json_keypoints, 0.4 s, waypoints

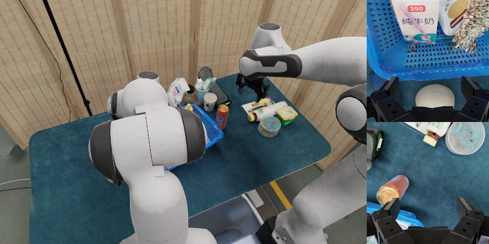R 506 -266 267, 0 0 -100, -86 -51 0, 75. L 523 209 150, -4 16 -99, -98 -19 1, 80. Camera -138 252 1035, 60 -20 -77, -32 -95 0
{"right": {"points": [506.1, -266.6, 387.2, 546.7, -242.0, 267.2, 465.3, -290.5, 267.1]}, "left": {"points": [527.8, 189.7, 268.1, 473.9, 199.5, 150.3, 572.0, 218.6, 149.4]}}

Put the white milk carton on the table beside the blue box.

{"right": {"points": [506.2, -266.7, 387.1, 547.0, -241.8, 267.2, 465.3, -290.6, 267.0]}, "left": {"points": [568.7, 67.3, 261.4, 513.3, 88.3, 145.8, 611.5, 106.0, 145.0]}}
